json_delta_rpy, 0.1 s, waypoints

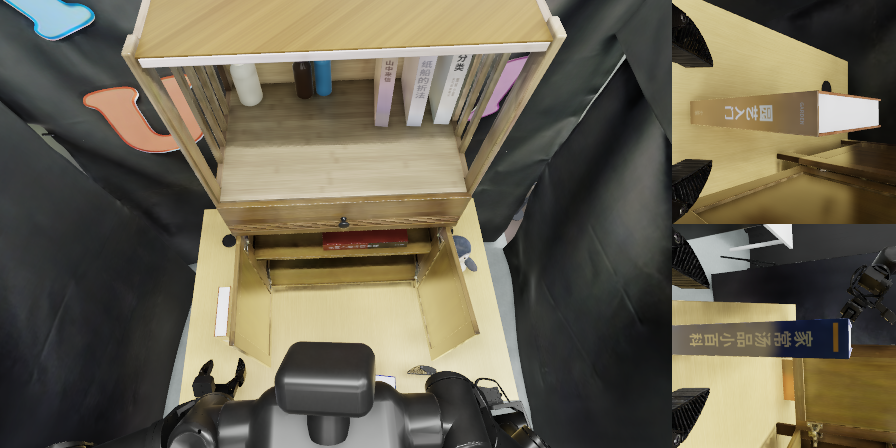R 84 -225 127, 13 96 -24, 99 -13 0, 86. L 177 338 168, 80 1 -60, 1 -100 0, 82. Camera 24 -26 1427, 44 0 -90, -3 -100 -2

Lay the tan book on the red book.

{"right": {"position": {"x": -0.6, "y": -0.5, "z": 0.3}, "rotation": {"roll": -0.1, "pitch": 0.1, "yaw": 0.1}}, "left": {"position": {"x": 51.6, "y": 2.2, "z": -32.2}, "rotation": {"roll": -1.6, "pitch": -3.0, "yaw": -1.4}, "grip": 0.81}}
